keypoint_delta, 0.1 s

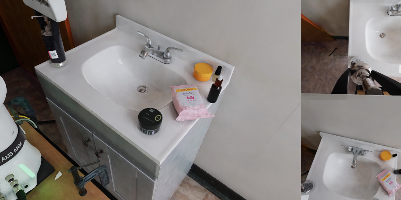R -336 400 696, -2 100 -2, 78 0 -62, 63. Camera 527, 5 72 69, 100 -6 0

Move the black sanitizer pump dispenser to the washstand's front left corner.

R500500500532500475467500527
